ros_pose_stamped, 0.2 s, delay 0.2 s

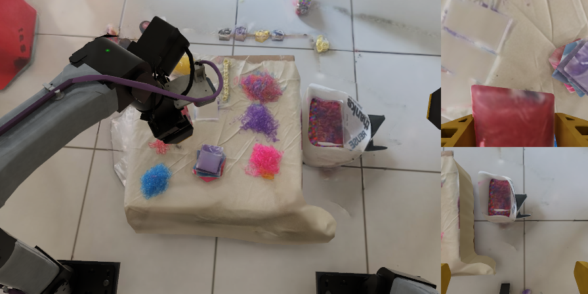R 278 -359 292, 45 -1 -89, -2 -100 0, 93. L 319 93 117, 12 -21 -97, -87 -49 -1, 53. Camera 70 -11 716, 31 2 -95, 4 -100 -1
right_pose: {position: {x: 0.2785, y: -0.3593, z: 0.2923}, orientation: {x: 0.972, y: -0.009, z: 0.234, w: 0.003}}
right_gripper: {position: 0.0930}
left_pose: {position: {x: 0.3195, y: 0.0925, z: 0.1166}, orientation: {x: 0.857, y: -0.501, z: 0.105, w: 0.059}}
left_gripper: {position: 0.0528}

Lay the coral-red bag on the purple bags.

right_pose: {position: {x: 0.2784, y: -0.3592, z: 0.2925}, orientation: {x: 0.972, y: -0.009, z: 0.234, w: 0.003}}
left_pose: {position: {x: 0.2512, y: 0.0644, z: 0.1519}, orientation: {x: 0.821, y: -0.558, z: 0.096, w: 0.067}}
left_gripper: {position: 0.0495}
